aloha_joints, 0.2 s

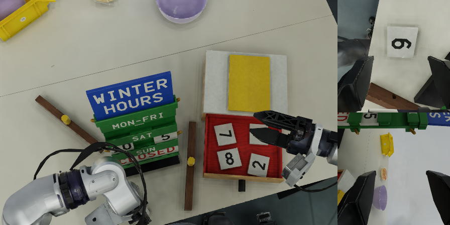R joints -38 -110 61 9 -22 -68 -48, 245 -203 217, 55 83 -13, 21 1 98, 57. L joints -87 44 -76 -20 36 -76 -58, 168 60 53, -2 -2 -100, 95 30 -2, 62. Camera 77 9 939, 30 -8 -95, -24 -97 0
[-1.525, 0.762, -1.327, -0.357, 0.628, -1.335, -1.016, 0.75, -0.670, -1.927, 1.063, 0.157, -0.382, -1.181, -0.839, 0.69]

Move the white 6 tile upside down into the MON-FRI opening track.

[-1.537, 0.749, -1.343, -0.349, 0.630, -1.349, -1.025, 0.76, -0.670, -1.927, 1.063, 0.157, -0.382, -1.181, -0.839, 0.71]
